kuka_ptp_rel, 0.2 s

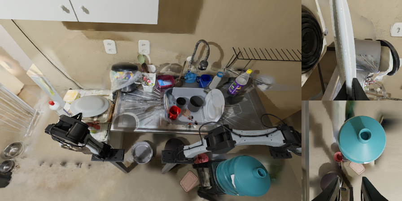R joints -90 110 119 -71 1 1, -3 -683 367, -2 -46 -89, -100 2 1, 25. L joints 73 98 41 -11 77 -22, 240 448 219, 95 -21 -21, 21 -5 98, 4. Camera -185 -38 1098, 54 0 -84, 3 -100 2

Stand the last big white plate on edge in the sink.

R: PTP_REL {A1 0.09, A2 -0.02, A3 -0.09, A4 0.10, A5 0.23, A6 -0.01}
R: GRIP(25.3)
L: PTP_REL {A1 -0.02, A2 -0.09, A3 -0.01, A4 0.06, A5 -0.07, A6 -0.12}
L: GRIP(0.0)
